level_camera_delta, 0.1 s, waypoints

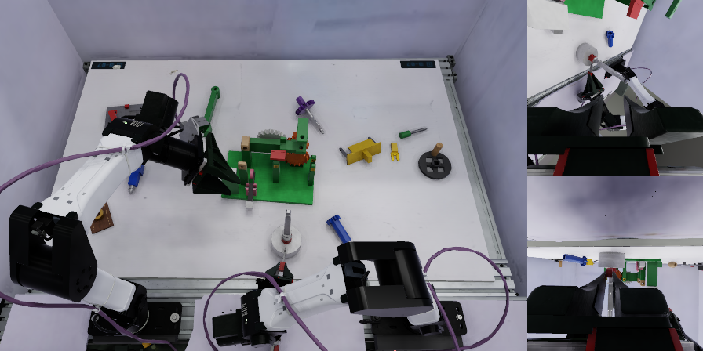R 20 908 255, 13 79 60, -98 1 20, 11. L -86 743 393, 81 58 0, 56 -79 25, 37. Camera 955, -2 88 48, 100 2 0

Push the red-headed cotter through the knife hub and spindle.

R498497500500501502489 L512518492529523502501
